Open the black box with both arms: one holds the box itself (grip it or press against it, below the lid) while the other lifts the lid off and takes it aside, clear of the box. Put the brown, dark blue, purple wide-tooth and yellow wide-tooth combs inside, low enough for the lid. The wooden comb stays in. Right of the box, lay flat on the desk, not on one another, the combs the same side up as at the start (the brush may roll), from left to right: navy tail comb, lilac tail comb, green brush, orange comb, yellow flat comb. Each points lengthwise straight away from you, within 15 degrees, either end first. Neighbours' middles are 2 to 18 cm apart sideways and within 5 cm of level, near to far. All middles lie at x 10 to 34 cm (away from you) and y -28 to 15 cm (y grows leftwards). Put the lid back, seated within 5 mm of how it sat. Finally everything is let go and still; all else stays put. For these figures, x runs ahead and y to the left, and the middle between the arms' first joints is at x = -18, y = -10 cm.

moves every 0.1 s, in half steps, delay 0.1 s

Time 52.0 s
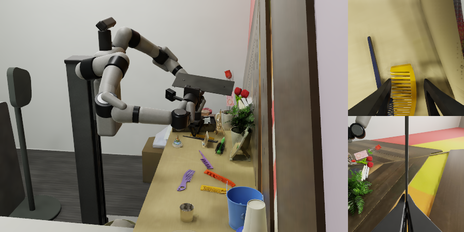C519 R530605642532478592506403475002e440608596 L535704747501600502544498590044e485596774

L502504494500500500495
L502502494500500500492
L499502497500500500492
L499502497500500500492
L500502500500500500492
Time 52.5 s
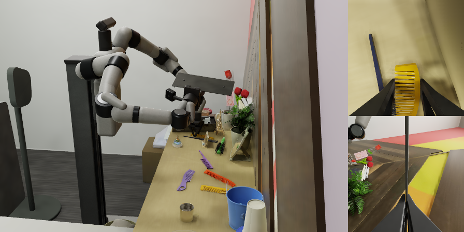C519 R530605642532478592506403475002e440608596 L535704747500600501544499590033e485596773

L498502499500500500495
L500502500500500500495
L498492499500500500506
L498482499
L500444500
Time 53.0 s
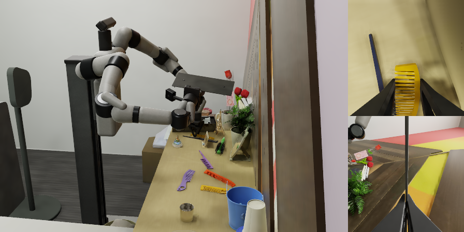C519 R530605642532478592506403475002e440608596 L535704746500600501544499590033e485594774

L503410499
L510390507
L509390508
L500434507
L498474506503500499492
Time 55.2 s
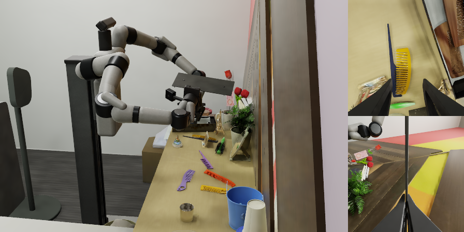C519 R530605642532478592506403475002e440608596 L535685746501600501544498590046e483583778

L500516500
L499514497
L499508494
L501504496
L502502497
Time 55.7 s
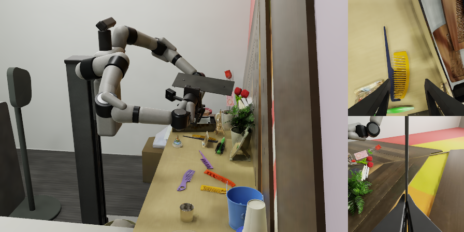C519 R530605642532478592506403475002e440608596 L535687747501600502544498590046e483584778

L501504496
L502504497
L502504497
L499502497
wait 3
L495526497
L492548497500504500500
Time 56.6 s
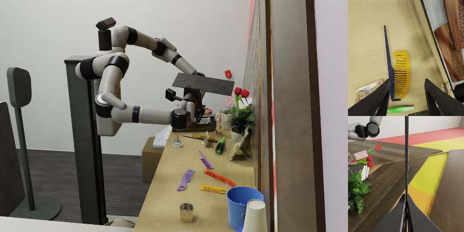C519 R530605642532478592506403475002e440608596 L536688746502600501544498590046e483586777

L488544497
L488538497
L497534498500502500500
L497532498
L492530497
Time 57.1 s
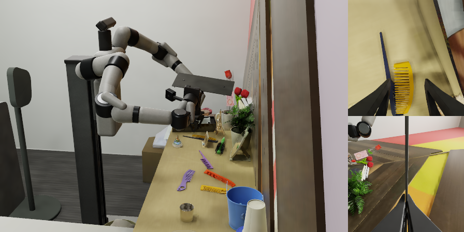C519 R530605642532478592506403475002e440608596 L533698746501600501546498589046e484591776

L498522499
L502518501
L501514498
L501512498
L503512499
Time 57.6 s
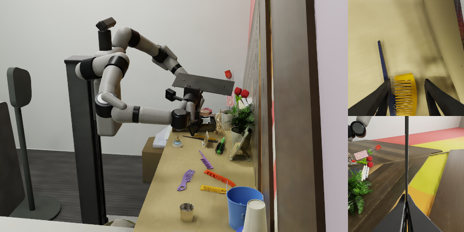C519 R530605642532478592506403475002e440608596 L532703746500600502547499588046e484594775

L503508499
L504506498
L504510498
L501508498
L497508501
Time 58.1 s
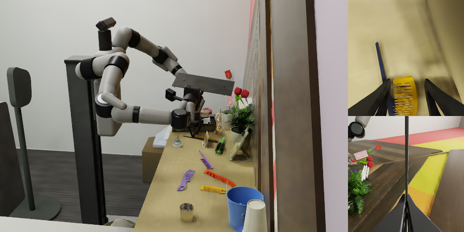C519 R530605642532478592506403475002e440608596 L533704746501600501547499588046e485595774

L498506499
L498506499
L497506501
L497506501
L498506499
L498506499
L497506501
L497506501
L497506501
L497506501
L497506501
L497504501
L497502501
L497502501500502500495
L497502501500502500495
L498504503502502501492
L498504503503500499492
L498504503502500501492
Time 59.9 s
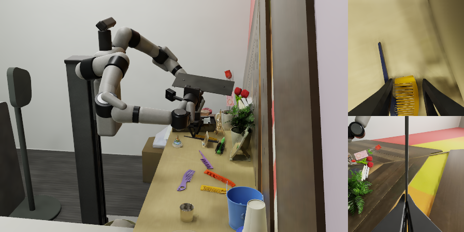C519 R530605642532478592506403475002e440608596 L533704745501600500547499588036e485595774

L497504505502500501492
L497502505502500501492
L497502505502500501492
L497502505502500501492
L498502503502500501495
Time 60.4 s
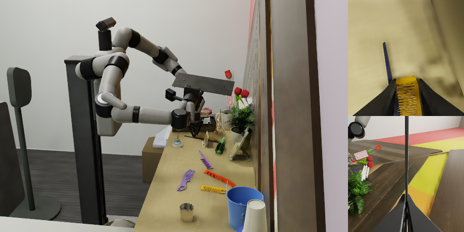C519 R530605642532478592506403475002e440608596 L533704745501600500547499588030e485595774

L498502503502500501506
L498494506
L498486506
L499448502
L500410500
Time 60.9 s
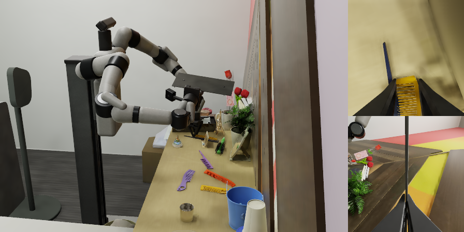C519 R530605642532478592506403475002e440608596 L531703746499600502548499588030e484593775

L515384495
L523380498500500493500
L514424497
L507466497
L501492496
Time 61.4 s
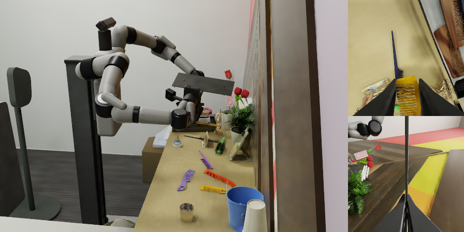C519 R530605642532478592506403475002e440608596 L533684746501600502547497588030e482582779

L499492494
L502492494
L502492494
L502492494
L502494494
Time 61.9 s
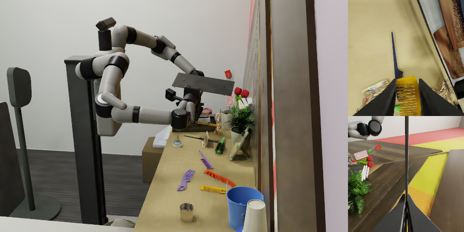C519 R530605642532478592506403475002e440608596 L533684745501600502547498588030e482582779

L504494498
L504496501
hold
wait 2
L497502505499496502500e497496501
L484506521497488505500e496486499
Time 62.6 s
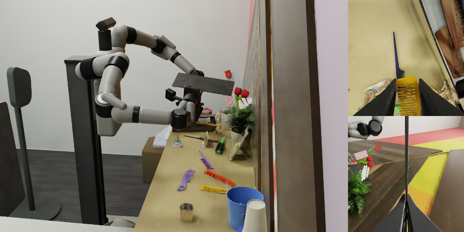C519 R530605642532478592506403475002e440608596 L532683745500600502547498588030e481580779

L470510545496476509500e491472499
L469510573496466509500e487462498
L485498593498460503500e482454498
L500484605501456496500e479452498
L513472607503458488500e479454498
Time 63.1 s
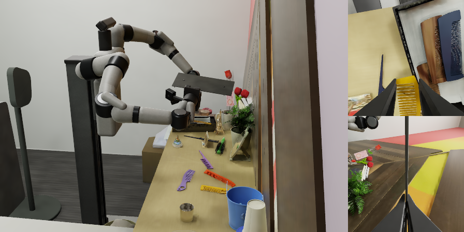C519 R530605642532478592506403475002e440608596 L524685764493600499520502598030e479573778

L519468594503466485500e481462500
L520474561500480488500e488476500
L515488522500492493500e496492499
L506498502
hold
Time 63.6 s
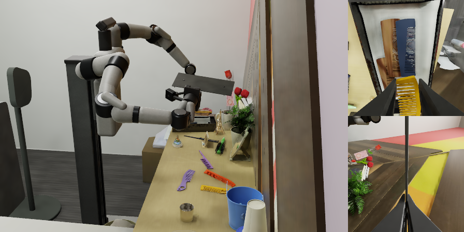C519 R530605642532478592506403475002e440608596 L526681778499600500504500600030e476567778

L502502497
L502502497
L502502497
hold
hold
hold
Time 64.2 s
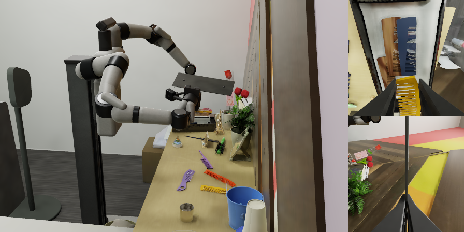C519 R530605642532478592506403475002e440608596 L527681778500600500503500600030e476569778

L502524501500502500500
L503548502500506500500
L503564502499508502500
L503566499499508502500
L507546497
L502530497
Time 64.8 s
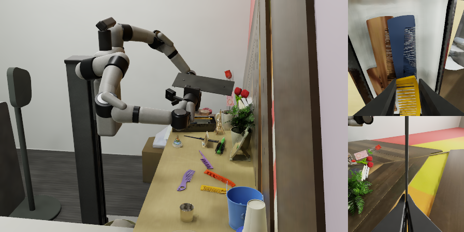C519 R530605642532478592506403475002e440608596 L527693778500600501508499600030e480575776

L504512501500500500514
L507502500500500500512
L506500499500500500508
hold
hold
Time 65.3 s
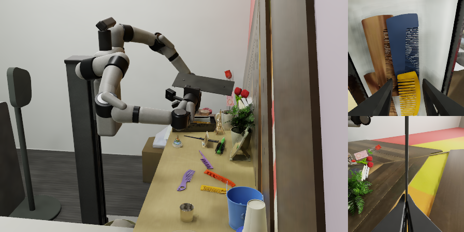C519 R530605642532478592506403475002e440608596 L528694778500600501508499600040e481577776

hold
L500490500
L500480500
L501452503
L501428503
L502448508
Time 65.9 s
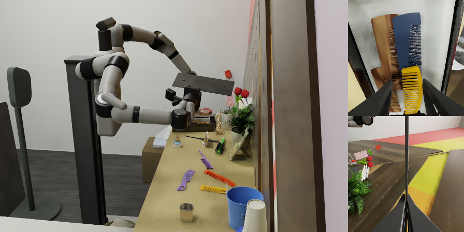C519 R530605642532478592506403475002e440608596 L528689777499600500509500600040e480575776

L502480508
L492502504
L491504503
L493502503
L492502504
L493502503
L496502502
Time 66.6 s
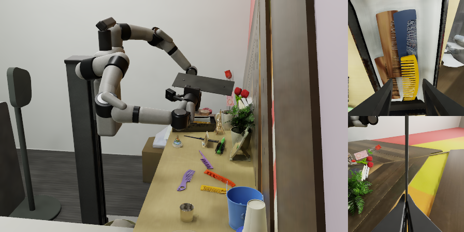C519 R530605642532478592506403475002e440608596 L529684778500600500508500600040e478571777

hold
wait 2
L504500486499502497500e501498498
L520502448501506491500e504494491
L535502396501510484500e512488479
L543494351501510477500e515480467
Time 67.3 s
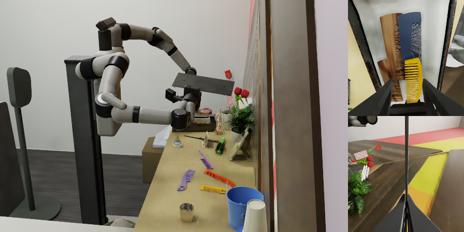C519 R530605642532478592506403475002e440608596 L530686771504600502510498599040e479570775

L536484325502510475500e517474459
L515478328505508477500e516474458
L495476348508502481500e513474458
L477476375509500487500e511476462
L473480410508498491500e508480467
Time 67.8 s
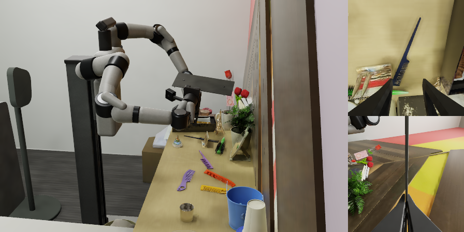C519 R530605642532478592506403475002e440608596 L531682731520598506512491599040e482565767

L482486447506498494500e504486479
L496492481e501494491
L505494496
L508494498
L508494498
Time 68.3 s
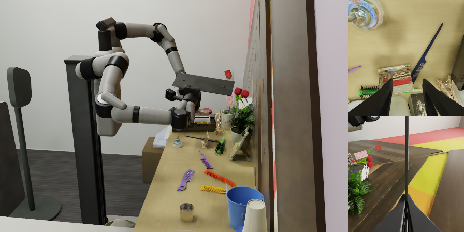C519 R530605642532478592506403475002e440608596 L528681725521597509512488599040e483563763

L508496498
L508496498
L506496499
L503496499
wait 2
L504504486498500499500e505506496
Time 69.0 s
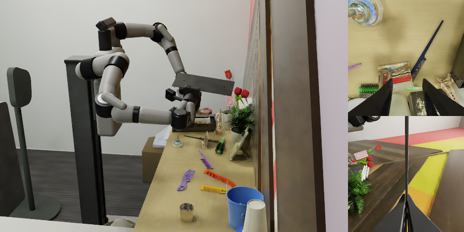C519 R530605642532478592506403475002e440608596 L529680725522597509512488599040e484564763

L515512452492496495500e515522488
L528522403483488493500e528544475
L530534352473480494500e541570460
L528538320466472494500e544590448
L514540301461462501500e540608440
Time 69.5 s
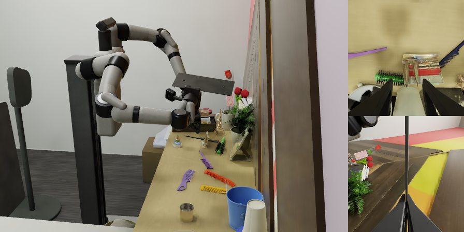C519 R530605642532478592506403475002e440608596 L537684699530595496496505600040e489576756

L501536295458452509500e531620432
L489532301457440517500e519624424
L472532321459432530500e504624421
L455532343461430541500e491618420
L443532369467430550500e480606422
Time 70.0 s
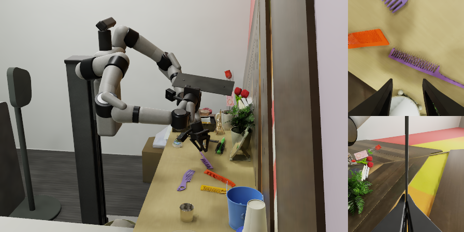C519 R530605642532478592506403475002e440608596 L538689654523594477442533575040e493602739

L432532396475432556500e472592426
L426530416480440559500e469576434
L425526432485452555500e470560444
L436520451490466544500e474542459
L456510469494480527500e483524475
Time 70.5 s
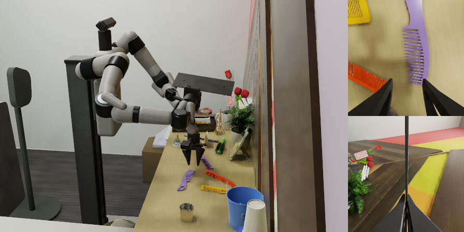C519 R530605642532478592506403475002e440608596 L523695635495594467406506532040e488619726

L478504486497492512500e493510488
L495502497
hold
hold
hold
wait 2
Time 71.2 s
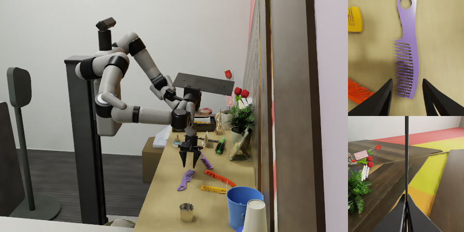C519 R530605642532478592506403475002e440608596 L521695634491594466404501529040e486621723

hold
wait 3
L501520498500500500522
L501542498500500500522
L500544500500500500513
L503530499
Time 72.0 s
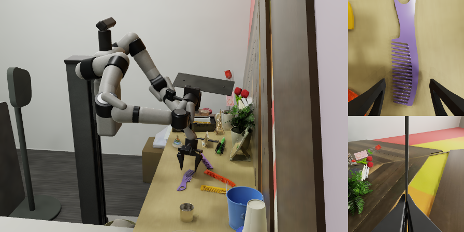C519 R530605642532478592506403475002e440608596 L520702634488594467404498528061e485622722

L506514494
L506508494
L507504497501500496495
L506504499501500496495
L504502501499500497492
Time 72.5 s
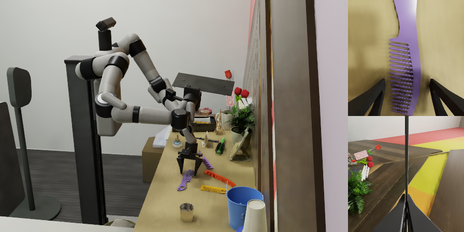C519 R530605642532478592506403475002e440608596 L520704633489594466404499528057e484623720

L503502502499500497492
L502502501499502497492
L503502499499502497492
L503500499499500497492
L503500499501500498492
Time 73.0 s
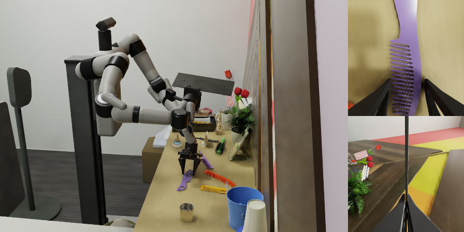C519 R530605642532478592506403475002e440608596 L520704633490593466404500529042e484623720

L502500501501500498492
L503500502500500500492
L502500501500500500492
L500500500500500500495
L500500500500500500506
